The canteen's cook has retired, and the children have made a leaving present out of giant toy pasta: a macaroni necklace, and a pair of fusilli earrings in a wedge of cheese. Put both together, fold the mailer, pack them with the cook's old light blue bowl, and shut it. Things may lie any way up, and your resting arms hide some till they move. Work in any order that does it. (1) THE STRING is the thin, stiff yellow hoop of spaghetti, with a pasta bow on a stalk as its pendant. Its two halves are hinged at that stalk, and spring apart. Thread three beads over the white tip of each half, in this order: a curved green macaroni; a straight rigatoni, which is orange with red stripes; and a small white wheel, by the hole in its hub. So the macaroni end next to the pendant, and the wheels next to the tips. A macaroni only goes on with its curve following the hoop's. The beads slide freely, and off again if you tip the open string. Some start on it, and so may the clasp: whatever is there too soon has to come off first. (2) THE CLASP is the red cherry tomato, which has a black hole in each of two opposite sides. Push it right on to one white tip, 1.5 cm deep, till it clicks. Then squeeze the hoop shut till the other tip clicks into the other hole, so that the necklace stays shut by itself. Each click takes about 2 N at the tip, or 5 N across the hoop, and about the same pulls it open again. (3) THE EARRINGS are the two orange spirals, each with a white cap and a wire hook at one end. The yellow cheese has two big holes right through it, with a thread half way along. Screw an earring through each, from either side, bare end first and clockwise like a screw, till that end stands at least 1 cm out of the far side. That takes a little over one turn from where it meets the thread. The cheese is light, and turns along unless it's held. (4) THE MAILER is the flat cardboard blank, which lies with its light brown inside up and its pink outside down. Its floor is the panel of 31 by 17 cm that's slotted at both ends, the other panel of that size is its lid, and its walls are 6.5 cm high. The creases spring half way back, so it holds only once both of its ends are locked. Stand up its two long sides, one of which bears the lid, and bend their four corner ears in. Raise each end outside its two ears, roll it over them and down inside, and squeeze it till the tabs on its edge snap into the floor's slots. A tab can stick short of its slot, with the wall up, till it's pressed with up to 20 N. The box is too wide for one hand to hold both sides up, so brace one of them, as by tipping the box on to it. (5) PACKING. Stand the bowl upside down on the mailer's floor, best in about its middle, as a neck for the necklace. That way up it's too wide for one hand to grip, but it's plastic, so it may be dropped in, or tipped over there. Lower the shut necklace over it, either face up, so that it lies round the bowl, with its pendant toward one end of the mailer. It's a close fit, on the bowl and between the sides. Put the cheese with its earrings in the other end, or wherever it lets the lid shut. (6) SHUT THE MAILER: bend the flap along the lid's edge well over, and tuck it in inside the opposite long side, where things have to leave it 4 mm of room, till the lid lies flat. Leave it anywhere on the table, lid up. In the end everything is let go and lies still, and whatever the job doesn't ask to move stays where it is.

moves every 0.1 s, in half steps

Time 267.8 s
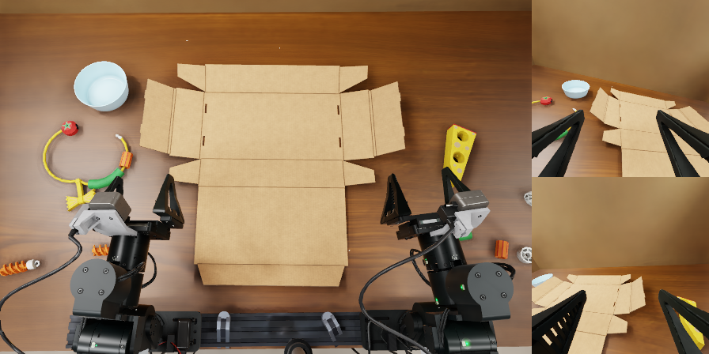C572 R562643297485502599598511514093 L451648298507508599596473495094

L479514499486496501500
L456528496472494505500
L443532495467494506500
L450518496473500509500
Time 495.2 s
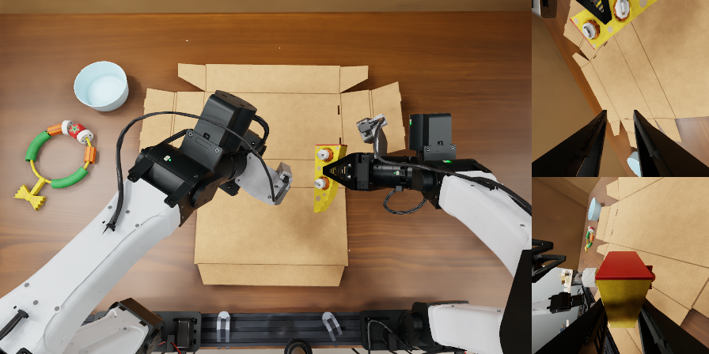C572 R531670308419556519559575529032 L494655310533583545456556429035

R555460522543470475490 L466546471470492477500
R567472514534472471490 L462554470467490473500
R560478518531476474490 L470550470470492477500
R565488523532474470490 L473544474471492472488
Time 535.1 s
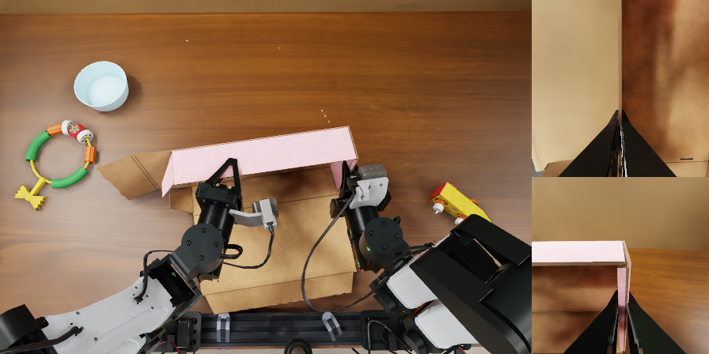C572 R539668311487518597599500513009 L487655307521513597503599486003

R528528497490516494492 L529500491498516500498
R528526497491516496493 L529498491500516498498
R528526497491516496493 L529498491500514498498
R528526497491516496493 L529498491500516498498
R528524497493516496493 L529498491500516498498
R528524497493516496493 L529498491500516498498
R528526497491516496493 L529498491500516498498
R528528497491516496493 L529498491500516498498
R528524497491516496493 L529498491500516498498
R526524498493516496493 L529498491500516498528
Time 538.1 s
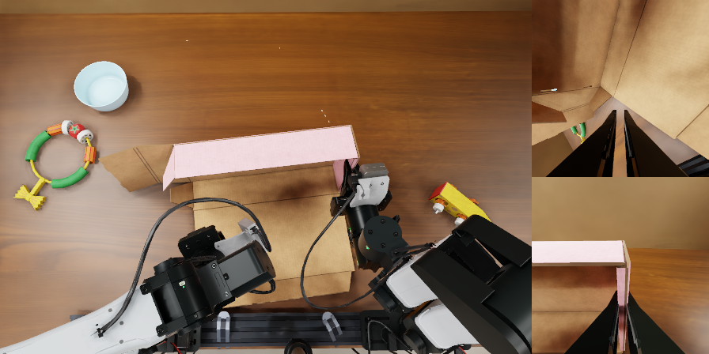C572 R540668312489519598599501511009 L477673276493583555544552427011

R496502509486496495493 L506480507479464474500
R495500520473498492493 L508482506479466474500
R496494526468498494493 L506484507480468476500
R496496524468498496493 L506486507478468479500
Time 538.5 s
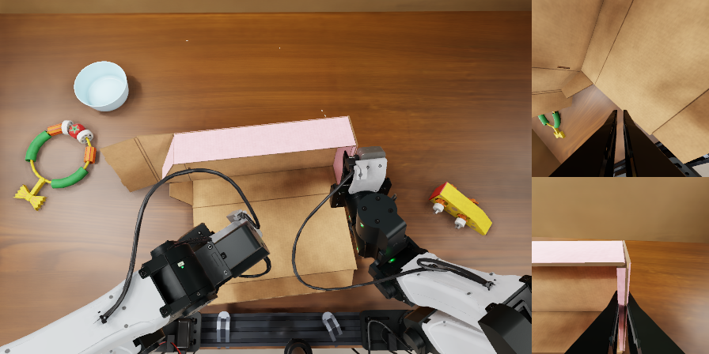C572 R540667316491533594600500509009 L475676272492593535561533428010

R499500515466500496493 L506486509478470479500
R504504507464504495493 L508488508478470479500
R506508501462506495493 L508488508478472479490
R506510501462508495493 L506490509479472481490
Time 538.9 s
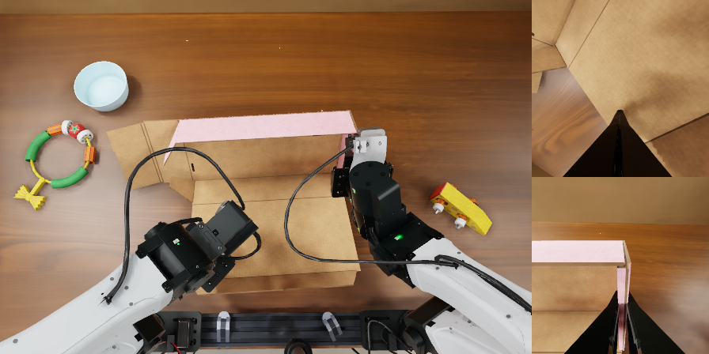C572 R541667318496552586600499505009 L474679268494599516573515434000

R510514500460508497493 L508478523492482483500
R513518501460508497493 L511466534503490489500
R511520503461508499493 L511456545512496491500
R511522503461508499493 L506454548517498494500
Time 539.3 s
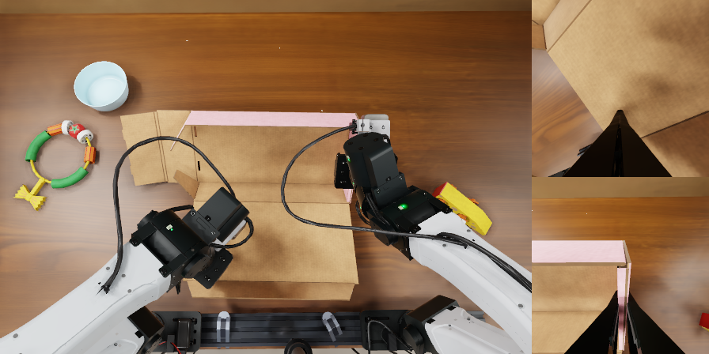C572 R544668318503570571600498497009 L474678267499600504580503440000

R513526501459508500493 L502456551517498496500
R514530499459508502493 L503458555520500497500
R514532499460506504493 L504458557520500497500
R514534497458506504493 L502460557518500500500
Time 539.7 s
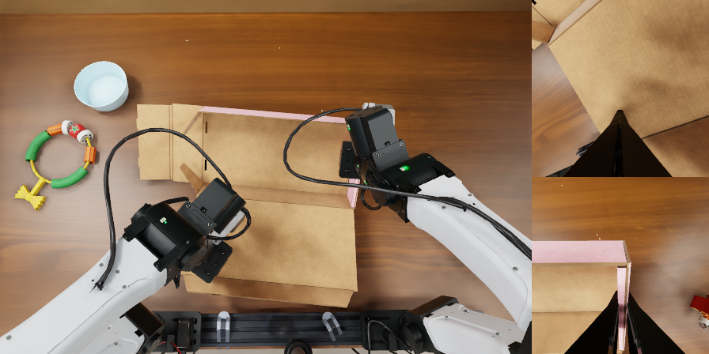C572 R548672318508587549599497488009 L474675269501600504582501443000

R517540492456506505493 L502460559518500500500
R518542491456508507493 L503462561518502500500
R520544489456508507493 L503464561518502500500
R520544489456506507493 L503464561518502500500
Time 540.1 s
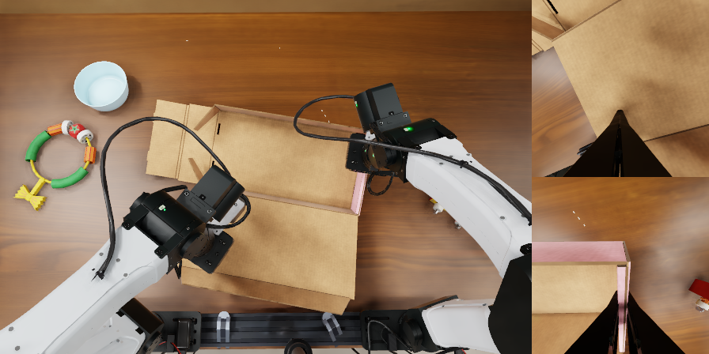C572 R551677316508596527598497481009 L475673272502600504583500445000

R519546487457506509493 L505466561518502500500
R521546486459506508493 L507468562518500500500
R523544486461506510493 L508470564516500500500
R526542487461506510493 L508472564516500500500
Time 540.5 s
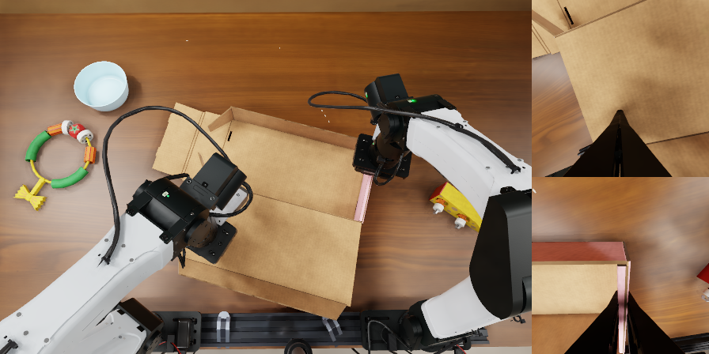C572 R556686311502600496596497472009 L477672276503600503584499447000

R518526498477500506493 L504472557519502502500
R509512510492494502493 L500474549519502502500
R506512507 L484460570521502501500
R505512505 L471446592521502501500
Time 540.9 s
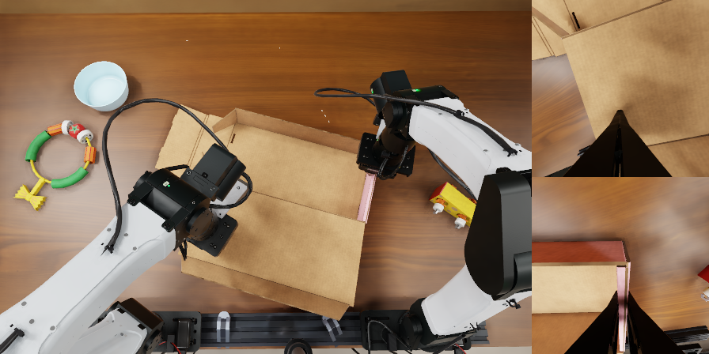C572 R557686311500600490596497472009 L477670279504600503586498449000

R505514505 L465438601521504501500
R505514503 L457456603518506498514
R505514503 L452476605515504492505
R503514503 L450488597512502491500
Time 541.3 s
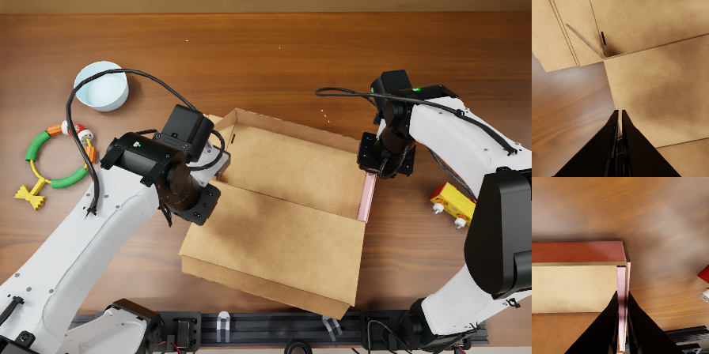C572 R557686312500600490596497472009 L471668289508600502588494453006

R503514503 L452494598513502486500
R502512501 L451498601515502484505
R503512503 L450500599515502484505
R505514503 L448502597513500485505
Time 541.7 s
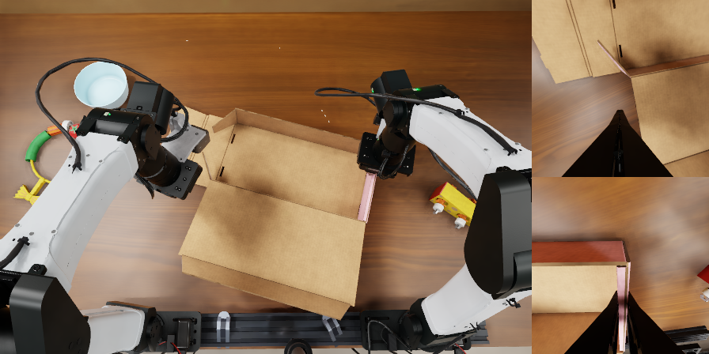C572 R557686312500600490596497472009 L464672300520598499590481460001

R503514503 L447502602513500485505
R502514501 L446504600515498486505
R502512501 L444506600515498486505
R502514501 L440506599513498485505
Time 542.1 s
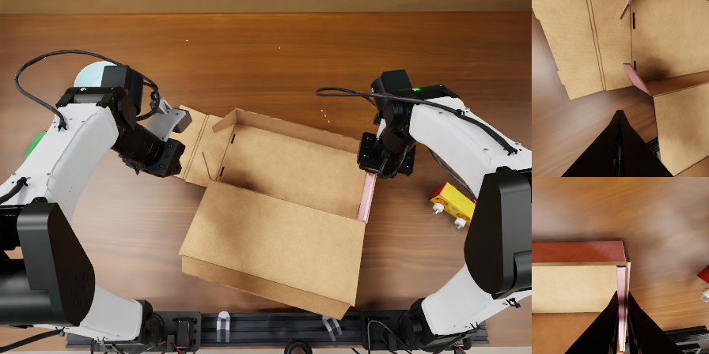C572 R557686312500600490596497472009 L458676311532595498589469467001

R503512503 L439506597513498486505
R502514501 L437508596513498486505
R502514501 L438508591511498487505
R502512501 L437508588512496489505
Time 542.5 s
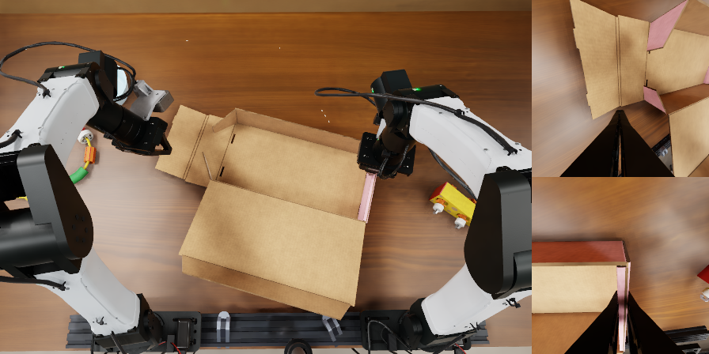C572 R557686312500600490596497472009 L451680323544590498587457474002

R502512501 L449502568513500495500
R502514501 L453498561514502499500
R502512501 L455496559515502501500
R502512501 L452500557515500501500
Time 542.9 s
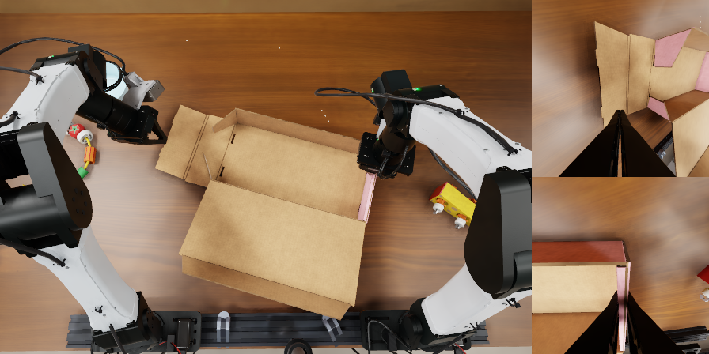C572 R557686312500600490596497472009 L448682329550587498584451478003

R503512503 L450500549513500501500
R502514501 L453498544513502503500
R502514501 L457498543516502504500
R502512501 L459498541516504506500
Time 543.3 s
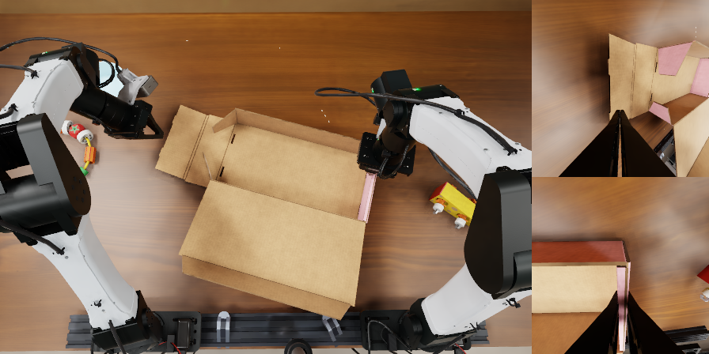C572 R557686312500600490596497472009 L446684333554584499582447480003

R502514501 L458498539514502507500
R502512501 L456498540512502507500
R502512501 L457498535512502507500
R502514501 L460496530515504509500
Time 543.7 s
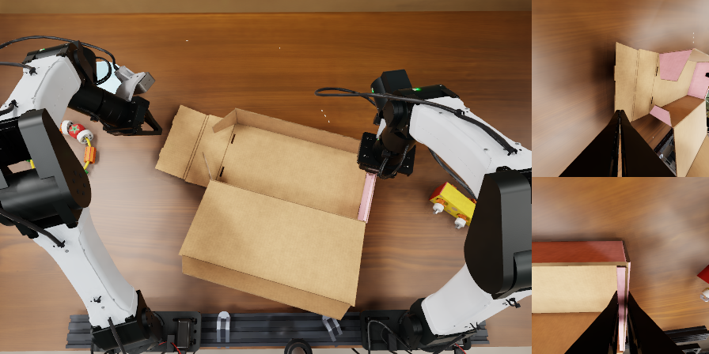C572 R557686312500600490596497472009 L445684335556583499582445482003

R502514501 L463494526515504509500
R502512501 L465492525515506511500
R502512501 L465494525515506511500
R502514501 L465494523513506511500
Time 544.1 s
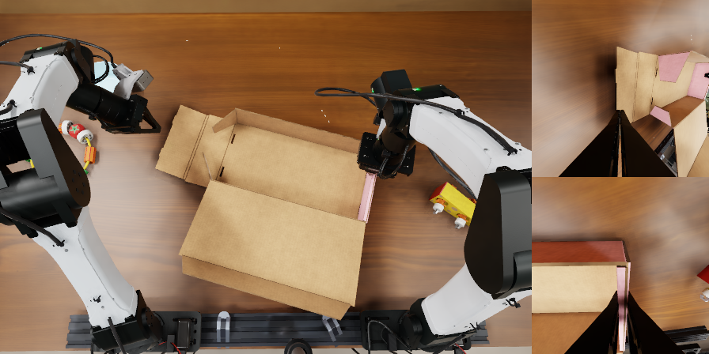C572 R557686312500600490596497472009 L443684337556583501581445480003

R502512501 L469498518511504512500
R502512501 L478502510506504509500
R503512503 L488504503502502508500
R502514501 L493502504
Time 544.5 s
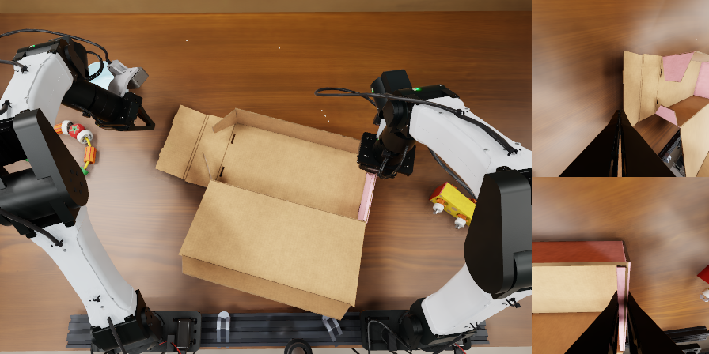C572 R557686312500600490596497472009 L441684338553585502583449477003

R502514501 L496500501
R502512501
R502512501
R503512503
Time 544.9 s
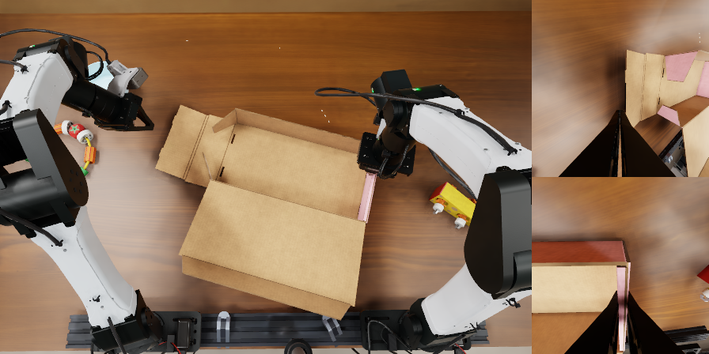C572 R557686312500600490596497472009 L440684338552585502583450477003

R503512503
R502512501 L504524499498500492500
R504510501498500499493 L510550498496498484500
R504510501 L522566490493498481500
R505508503 L536568479490500478500
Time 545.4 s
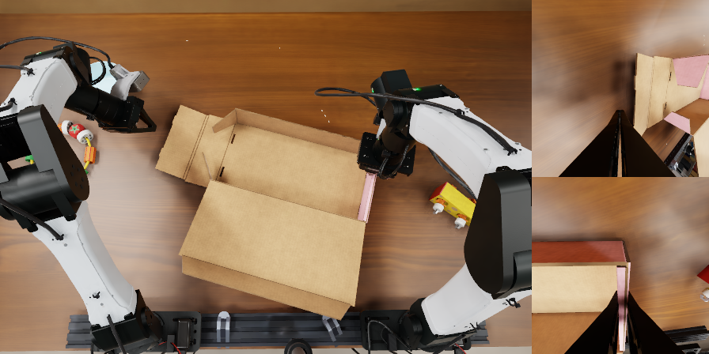C572 R557686312500599490596497472009 L440691339555584503582447477003

R505508503 L560544469491500482505
R505508503 L576522467494500485505
R504510501 L582486465494500491523
R500500500500500500493 L500500500500500500522
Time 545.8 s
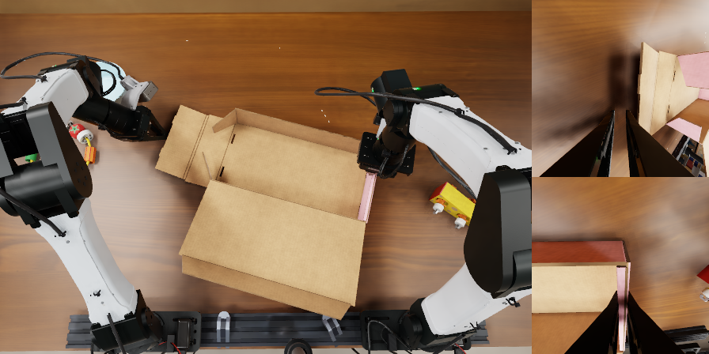C572 R557686312500599490596497472009 L444695338559581503579443478021

L500500500500500500511
L499506494
L495506495
L501504489497502503489
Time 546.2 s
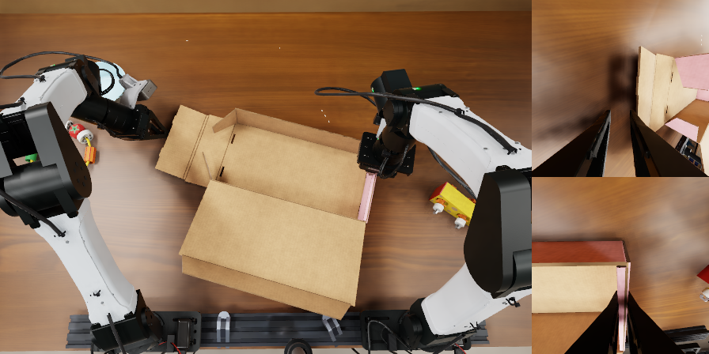C572 R557686312500599490596497472009 L444695338559581503579443478024

L505502486494502501489
L508498482494502499486
L512494481493502498491
L535492475493502498500
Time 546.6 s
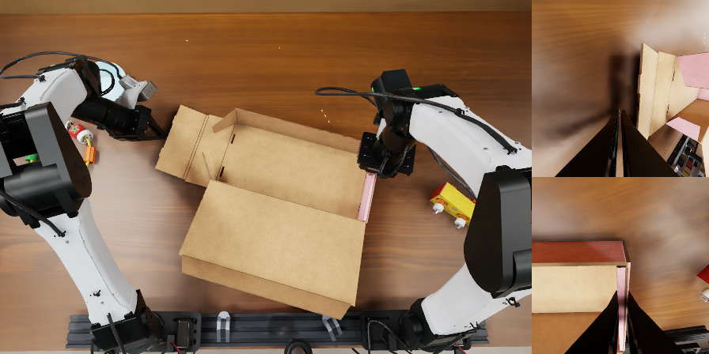C572 R557686312500599490596497472009 L443695337559581502579443479005

L556490470
L572470466496502501500
L575446471
L572432474498498500526
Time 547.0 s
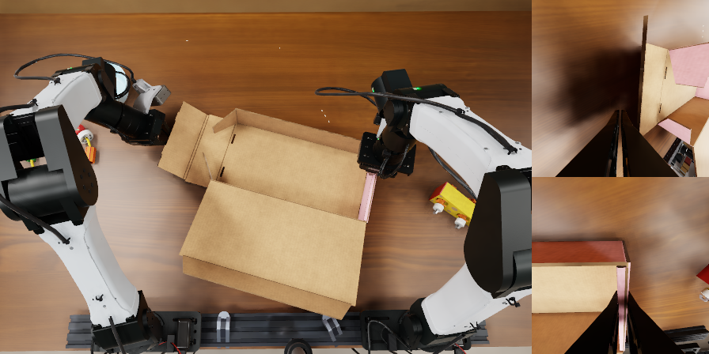C572 R557686312500599490596497472009 L452693334558582500580444478011

L570430476500498500526
L576442473498498499528
L581454470498498499516
L584468465495496497513
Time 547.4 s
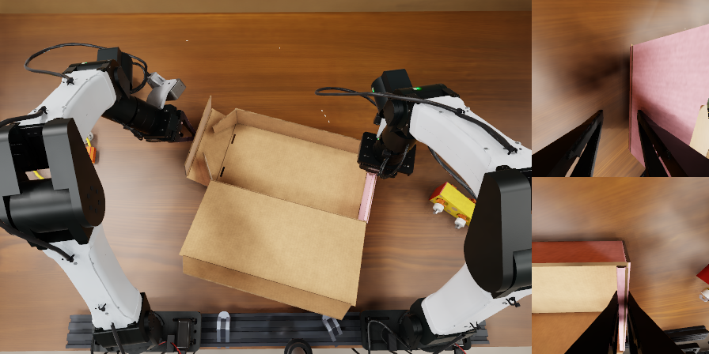C572 R557686312500599490596497472009 L462685332556583502580445477047

L589474462495496497507
L592488457493498496500
L594496454491498496500
L586510456490498500500
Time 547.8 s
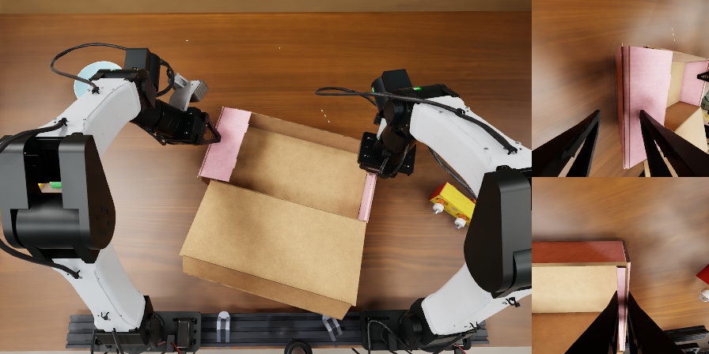C572 R557686312500599490596497472009 L474683330557582503580446475051

L573522455489498507500
L548518461490498509500
L525518467494498524500
L508518475499498537500
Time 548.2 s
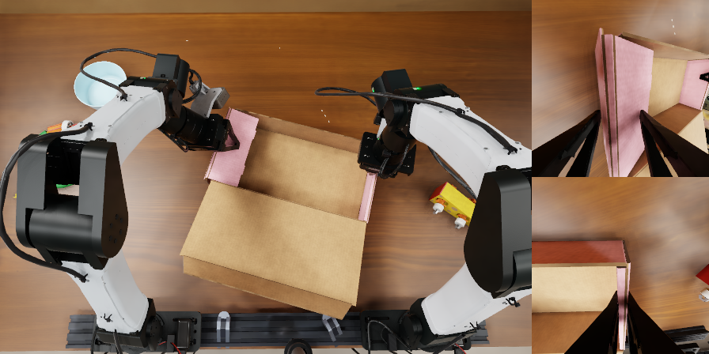C572 R557686312500599490596497472009 L482686327554584501582447476052

L501520477503498547493
L495522481505498552493
L486526483505498554491
L482528484503498555494
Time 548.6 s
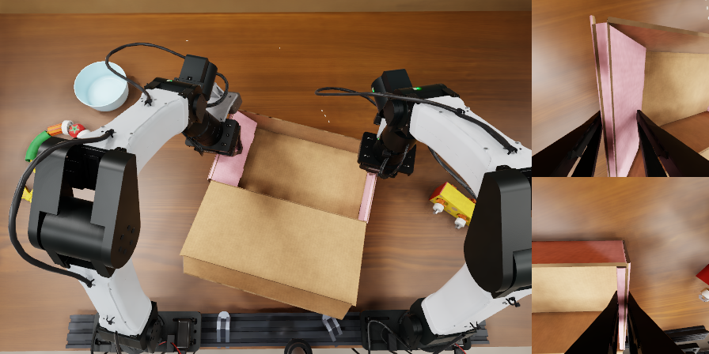C572 R557686312500599490596497472009 L484689326534594504591468473043

L480520486502498541500
L477518491503496536489
L474518496502496534489
L472518496501496537495
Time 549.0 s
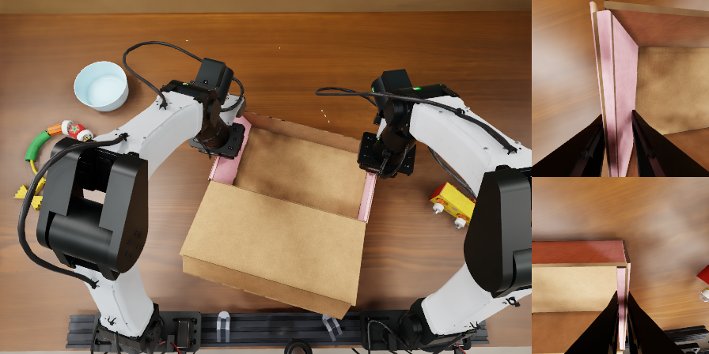C572 R557686312500599490596497472009 L482691326517598507595486472031

L478518495499498531500
L474518496498498527482
L472516496500496525482
L474512496499496521478
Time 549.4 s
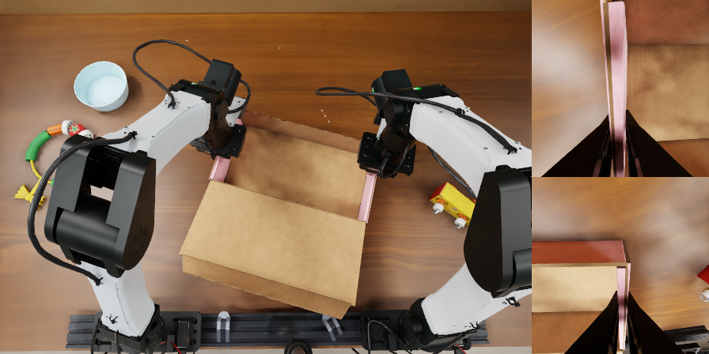C572 R557686312500599490596497472009 L480692327507599508596496472012

L478512495498498517485
L485510491497498511492
L487510491496498509492
L487510491496498509492
L487510491496498509492
L487510491496498509492
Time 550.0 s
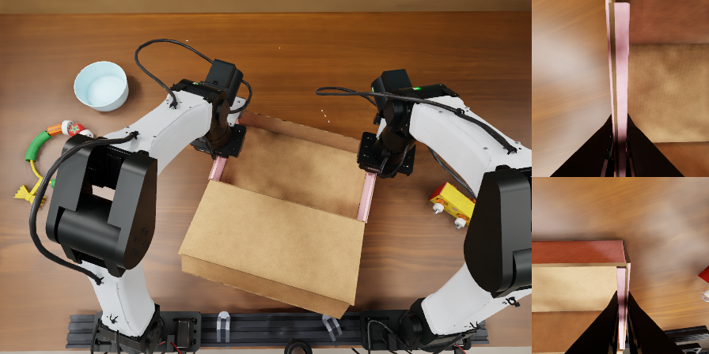C572 R557686312500599490596497472009 L480692327505600509596498472009

L487510491498498507492
L488510493498498507492
L488510493498498507492
L488510493497498505492
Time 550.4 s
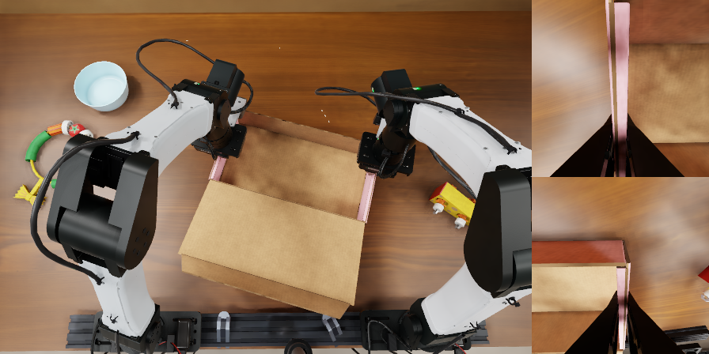C572 R557686312500599490596497472009 L480692327504600509596499472009

L488510493497498505492
L490510492
L492510492
L492510492
L492510492
R502500500500500500514 L492510492497500503514
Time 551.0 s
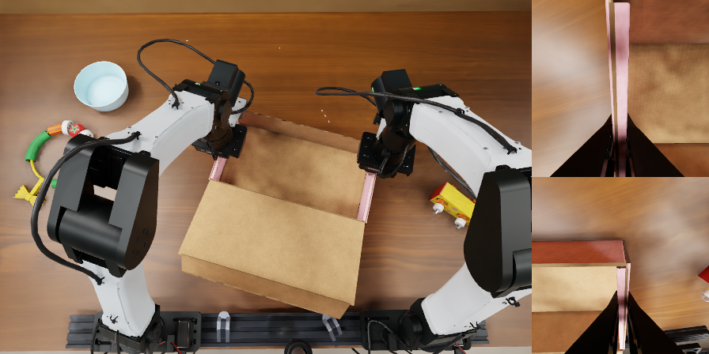C572 R557686312500599490596497472010 L479692327503600509596500472010

R502500500500500500506 L492510492497500503505
R500500500500500500515 L496508493497500503515
R496500501500500502509 L508494500501500494509
R496462501500500502506 L511452503502500493506
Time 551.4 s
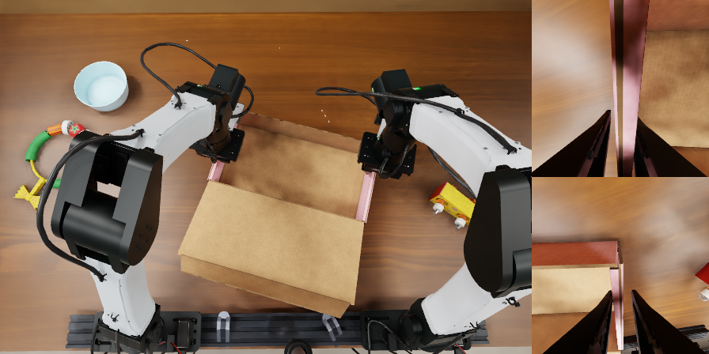C572 R558686311501599488596495471026 L477695325497600505596504473025

R496424499 L513412503502500491500
R508406508509486504505 L495384528508502492500
R524400523519474503505 L475364564519506493500
R537426518521466503507 L451386576524508496507
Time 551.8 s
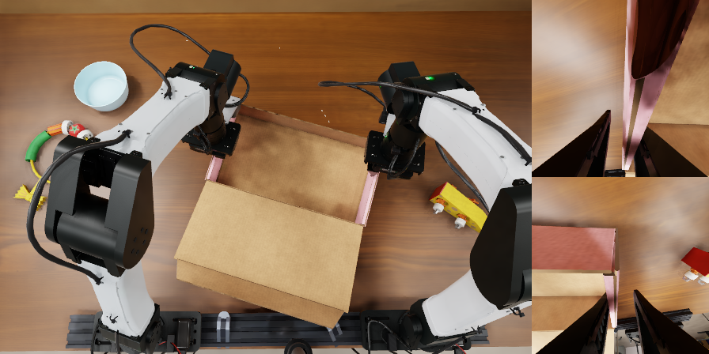C572 R558678308501599484597495475031 L475686323497600498596502472026

R548452513518462498500 L430416577521510503507
R560474502515462492500 L409438572519510510500
R563482497509470485500 L411450563518506514500
R581488486507470478500 L387462567518504522500
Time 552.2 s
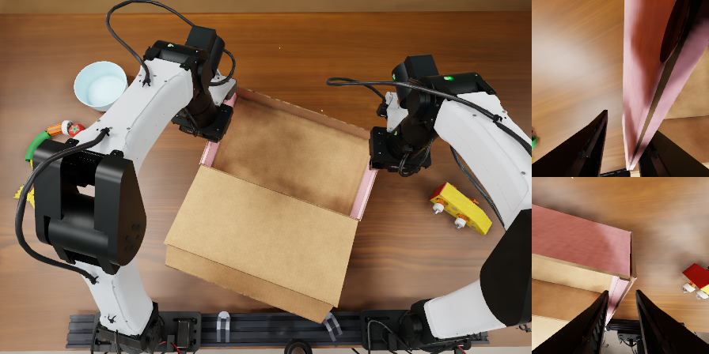C572 R556673310490599493599509492036 L474677329505600502593496464034

R600494481505468470500 L363468573515502529500
R605496482504476466500 L366472566516498531500
R609496483500484459500 L368474559519494535500
R613500482499492453500 L366472551520490538500
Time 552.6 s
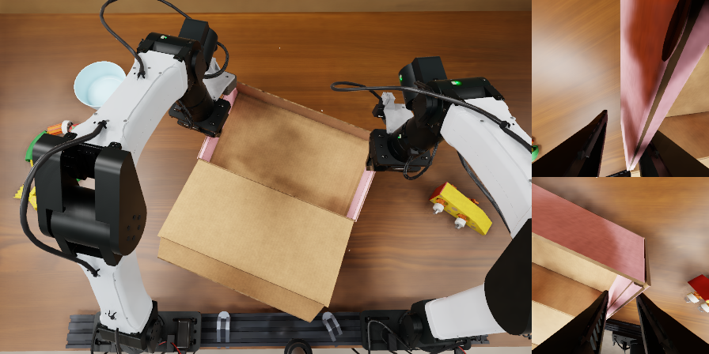C572 R554672310483598495598517503037 L474677331510599500591490460034

R616502484498496451500 L366472549518490541500
R616502484498498451500 L366472549518488541500
R616502484498498451500 L366472549518488541500
R617502483498498449500 L366474549518488541500
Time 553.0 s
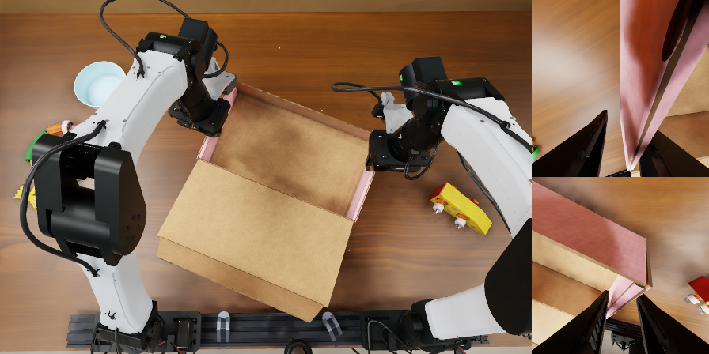C572 R554672310482598495598518504037 L474677331511599500591490460034

R617502483498498449500 L366474551518488541500
R617502483498500449500 L366474551520488540500
R616502484500500449500 L366474549520488540500
R617502483498500449500 L366474549518488541500
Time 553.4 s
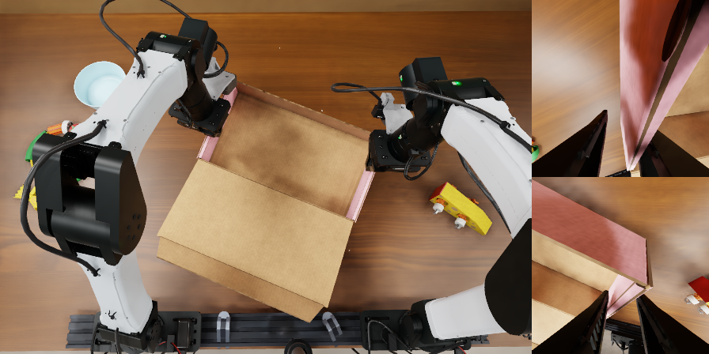C572 R554672309482598495598518504037 L474677331511599500591490460034

R617502483498500449500 L366474549518488541500
R616500486500500449500 L366474549520488540500
R500500500500500500500 L500500500500500500500
hold
R504500499 L493500504
R504500499 L493498504
R506500499 L493498504
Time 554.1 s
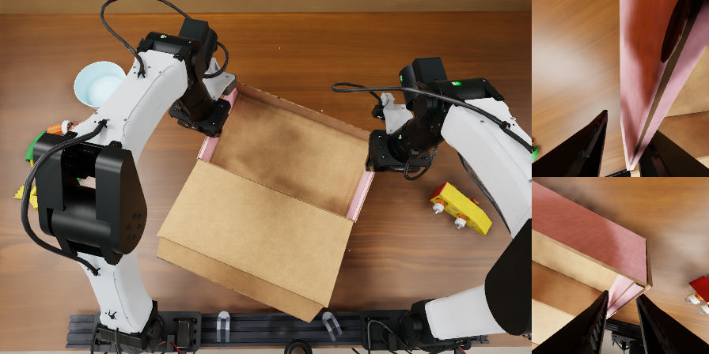C572 R554672309482598495598518504036 L474677331511599499591490460034

R506500499 L493496506
R506500501 L493496506
R506506501 L492504502
R507512502499496496500 L491512498502498500500
R507522502499494494500 L489522490502494500500
R507530504501492494500 L491524488501492498500
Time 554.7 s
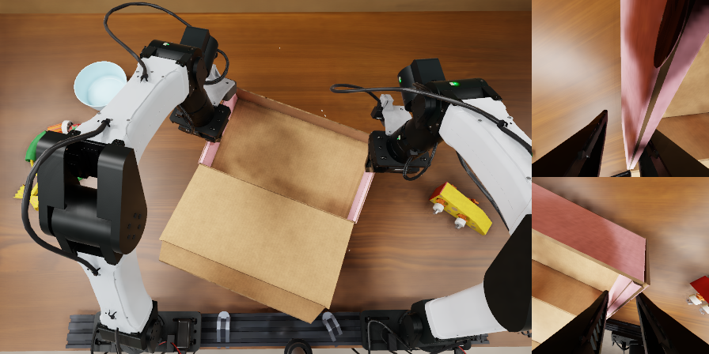C572 R554674309482598494598518504036 L474682329510599498592490461034

R509536504500490492500 L490524484503492495500
R510536506500488492500 L490518486505490495500
R510536508500486492500 L492512485504490493500
R512536507500486492500 L493504489507490494500
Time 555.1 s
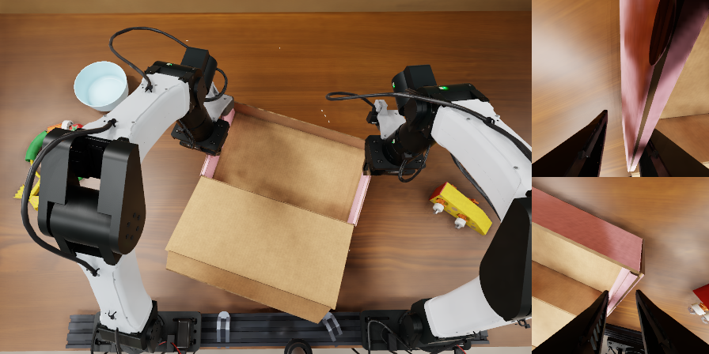C572 R554679310484598492598517507036 L473689326511599496593488465034

R510534508500486492500 L494500491509492494500
R508532506500488492500 L493506489507492494500
R507528504501488494500 L493504489505492495500
R507524502501490494500 L494502491503494497500
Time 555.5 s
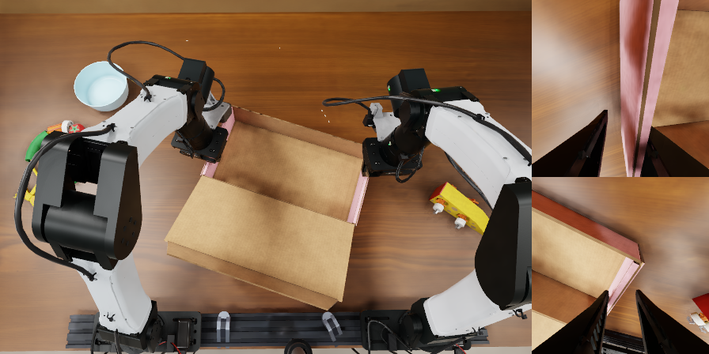C572 R555683311486599492598515510036 L472693323513599497594487468033

R505518503501490496500 L495494497505496497500
R504520501501492496500 L494492501505496497500
R506518499499494496500 L495488505506496499500
R506516499499494494500 L495484505506496499500
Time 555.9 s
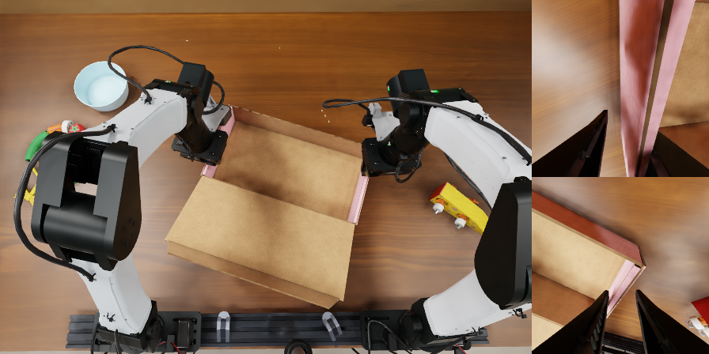C572 R555684311486599493598515512036 L472694322514599497594486469033

R501514496500510490507 L499482504505496505508
R497512495500528484507 L501482504507494511508
R494508493502542481500 L509480504505494513505
R490500494503550481500 L513478503506494515500
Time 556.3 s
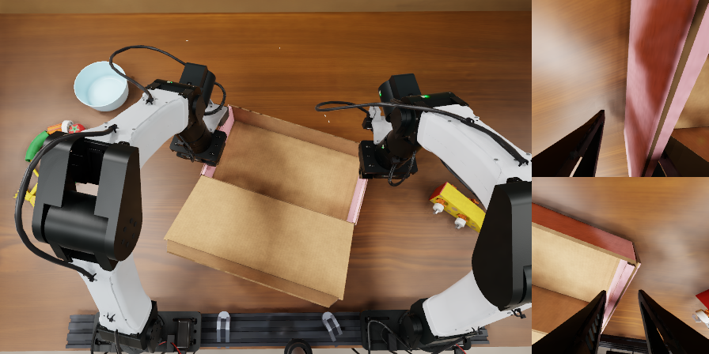C572 R555686310492599493600508502043 L470695322508600498595491471041

R489494499506554482500 L522476505508494515500
R484486504511556485500 L529474509509496512500
R484482510512540491500 L530472513509498504500
R486482512512526497500 L529472518510498498500
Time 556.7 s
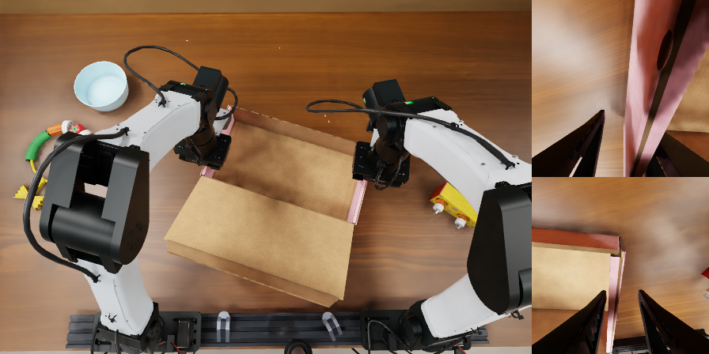C572 R555687308503600493597496477043 L470695321496600497596503473041

R488482511511514501500 L527474518509500494500
R486482512509506504500 L529476518508502492500
R484482512510502506500 L531476517508502492500
R484484512510500506500 L531476517508502490500
